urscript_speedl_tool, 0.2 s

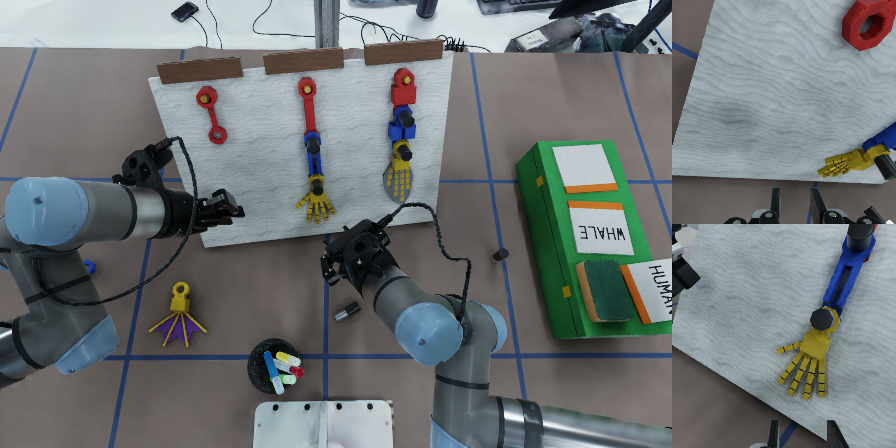R 16 698 225, -38 67 64, 80 -11 59, 44. L -182 638 251, 46 83 31, 80 -54 26, 29. Camera 797, 1 94 35, 100 -2 0

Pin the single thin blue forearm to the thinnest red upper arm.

speedl(in_tool([-0.115, -0.017, -0.040, 0.85, -0.28, -0.95]), a=5) # right
rq_move(130) # right
speedl(in_tool([-0.032, -0.256, -0.084, 0.23, -0.07, 0.66]), a=5) # left
rq_move(171) # left
